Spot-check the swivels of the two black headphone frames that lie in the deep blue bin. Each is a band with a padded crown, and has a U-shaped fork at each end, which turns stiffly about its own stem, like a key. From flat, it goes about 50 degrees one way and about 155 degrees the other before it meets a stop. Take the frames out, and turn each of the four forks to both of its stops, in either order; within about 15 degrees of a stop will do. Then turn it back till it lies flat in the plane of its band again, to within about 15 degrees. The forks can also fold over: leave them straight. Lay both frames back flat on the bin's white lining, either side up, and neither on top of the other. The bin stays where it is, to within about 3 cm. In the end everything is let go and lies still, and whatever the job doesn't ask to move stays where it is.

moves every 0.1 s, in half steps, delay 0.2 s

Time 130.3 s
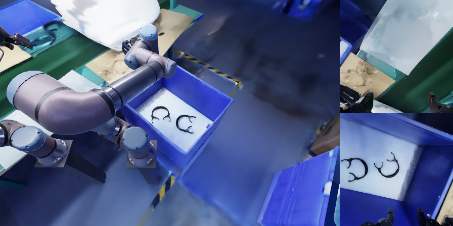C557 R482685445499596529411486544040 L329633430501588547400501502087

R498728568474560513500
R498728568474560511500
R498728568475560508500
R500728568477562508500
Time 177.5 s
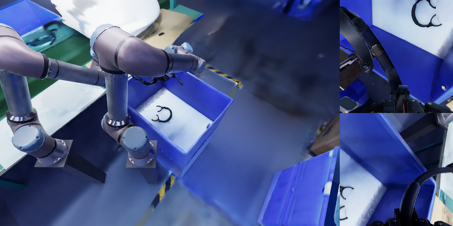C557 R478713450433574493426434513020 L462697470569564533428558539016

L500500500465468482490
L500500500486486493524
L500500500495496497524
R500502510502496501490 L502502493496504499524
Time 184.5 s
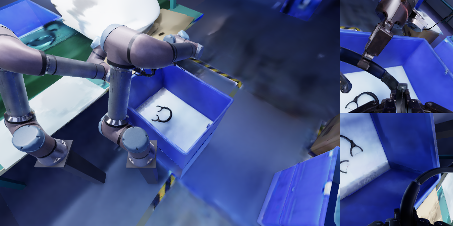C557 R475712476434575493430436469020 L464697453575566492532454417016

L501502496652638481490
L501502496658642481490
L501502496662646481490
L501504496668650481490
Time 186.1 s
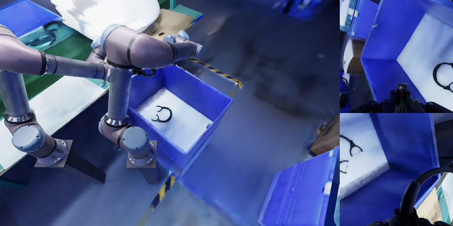C557 R475712476434575493430435469020 L464698452574566491433575498026

hold
hold
hold
hold
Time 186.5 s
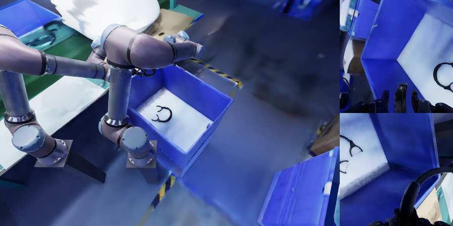C557 R475712476434575493430436469020 L464698452574566491433575498040

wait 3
L486488503
L472476505
L438446509
L406414513
R506512490501498496490 L367392521504494499500
R514526480504496491490 L338376528506490501500
R529558458509490479490 L313376536513480501500
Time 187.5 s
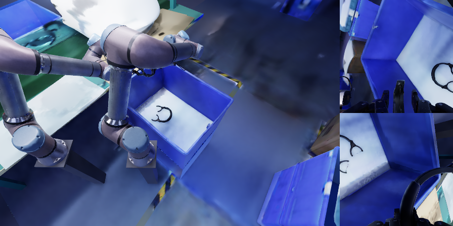C557 R475712477434575493430436469020 L458693453574566491433574498040

R544584438513486470490 L298378542517472502500
R561616415518480456490 L287386548523466502500
R574638399520476448490 L282392552528460503500
R583654387521472441490 L288400552528460503500
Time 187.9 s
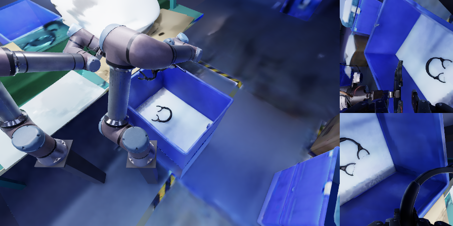C557 R478718472440580493427442465020 L437679457574567499433574496040

R588662379520470437490 L296408550528460503500
R589666375519468436490 L329424542523466502500
R591666375517466436490 L362440534519472502500
R590666373515466436490 L407458523515480501500
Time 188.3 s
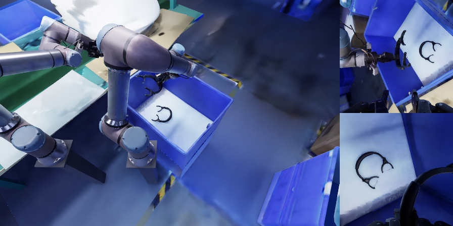C557 R487737460461592495420463452020 L412667464572567518433574493040

R590668371512464439490 L442474514508488500500
R588670371510464448490 L468484506506494499500
R586670372507464455490 L484490502
R581674377504464466490 L492494500
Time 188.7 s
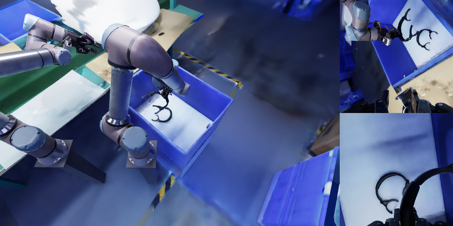C557 R498757445487599498422488439020 L399662467569566529433574492040

R576680382502462477490 L496494501
R567688395499462486490 L498496500
R559696405498460492490
R547704423497462497490
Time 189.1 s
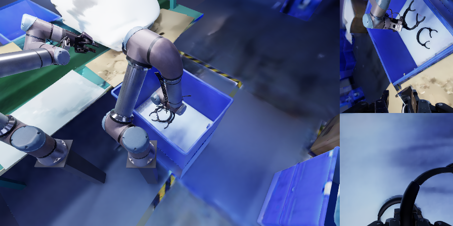C557 R509778431503600500431502427020 L398661467569565530434574492040

R536710438498464499490
R524694457500474498490
R514678472500482500490
R506640482500490500490
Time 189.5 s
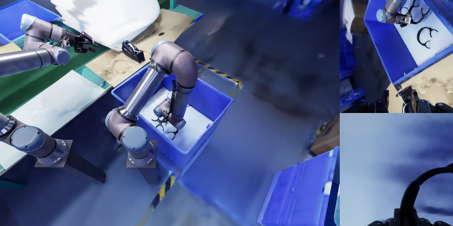C557 R515802422505600499444502417020 L398660467570565530434575492040

R501608489
R501570494
R500542498
R500524498
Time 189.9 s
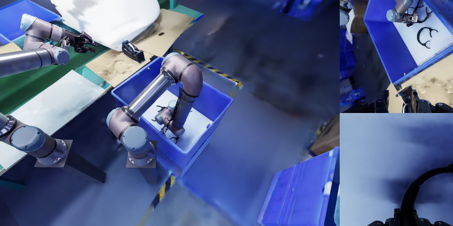C557 R517820419505600500449502414020 L398660467570565530434575492040

R500512500
R500506500500500500520
R500504500500500500520
R500502500500500500520
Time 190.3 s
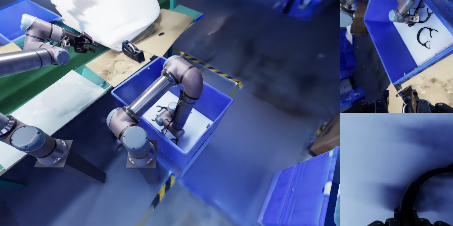C557 R517824419505600500449502414020 L398661467570565530434575492040

R500502500500500500520
R500500500500500500519
R500500500500500500505
hold
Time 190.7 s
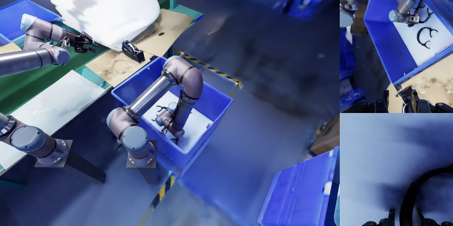C557 R517825419505600500449502414038 L398661467570565530434575492040

hold
R500484500
R500470500
R500430500
R498394500
R498348499
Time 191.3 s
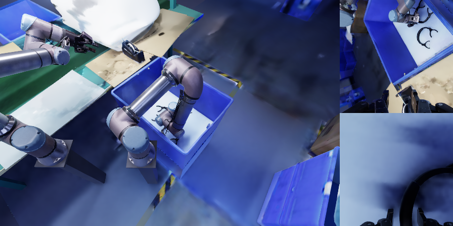C557 R517823419505600500449502414040 L398661467570565530434575492040

R498314499
R498288499
R496274499
R495280497
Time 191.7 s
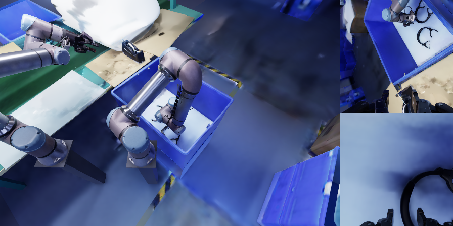C557 R517807419505600500449502414040 L398661467570565530434575492040

R495290497
R493330496
R495364497
R495410497
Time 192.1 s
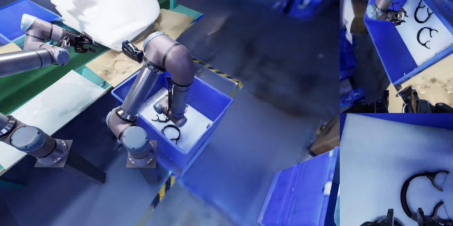C557 R517781419505600500449502414040 L398661467570565530434575492040

R495446497
R496472499
R498486499
R498494499
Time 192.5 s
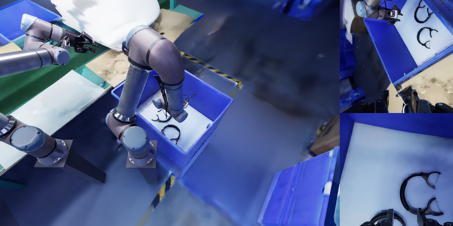C557 R517768419505600500449502414040 L398661467570565530434575492040

R498496499
hold
hold
hold
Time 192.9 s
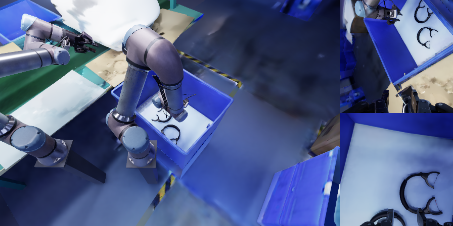C557 R516767419505600500449502414040 L398661467570565530434575492040

hold
hold
hold
hold
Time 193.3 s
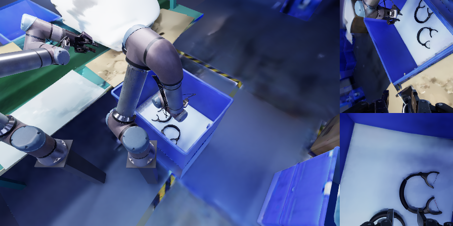C557 R516767419505600500449502414040 L398661467570565530434575492040

hold
hold
hold
hold
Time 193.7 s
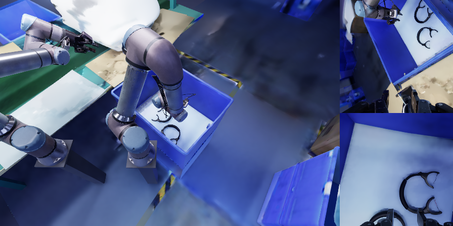C557 R516767419505600500449502414040 L398661467570565530434575492040

hold
hold
hold
hold
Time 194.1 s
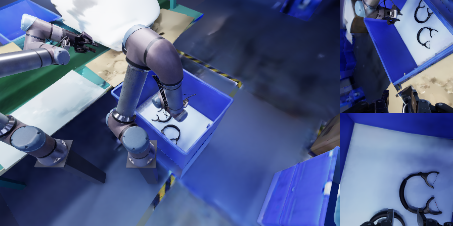C557 R516767419505600500449502414040 L398661467570565530434575492040

done
